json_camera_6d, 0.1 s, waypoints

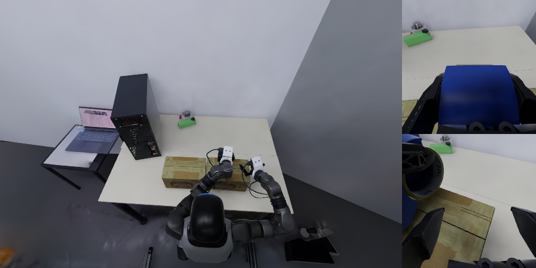R 268 166 941, -29 -36 89, 94 -27 19, 83. L 145 107 958, 12 -44 89, 99 11 -8, 58. Camera 1055, -1 -64 -77
{"right": {"position": [0.268, 0.166, 0.941], "rotation": [-0.168, -0.894, -0.415, 0.944, -0.268, 0.195], "gripper": 0.083}, "left": {"position": [0.145, 0.107, 0.958], "rotation": [0.066, -0.889, -0.452, 0.990, 0.113, -0.080], "gripper": 0.058}}

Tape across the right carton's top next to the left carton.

{"right": {"position": [0.289, 0.144, 0.910], "rotation": [-0.065, -0.845, -0.530, 0.975, -0.168, 0.148], "gripper": 0.084}, "left": {"position": [0.156, 0.121, 0.969], "rotation": [0.060, -0.909, -0.413, 0.991, 0.102, -0.082], "gripper": 0.030}}
